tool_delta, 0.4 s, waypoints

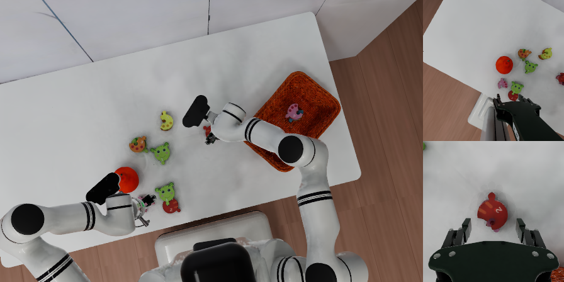R 15 1352 215, -10 99 7, 54 0 84, 62. L -199 1280 -24, -1 100 0, 76 0 65, 62. Camera 1417, 0 99 13, 100 0 0

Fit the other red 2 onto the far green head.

R497501535500500500501 L500500499500500500501
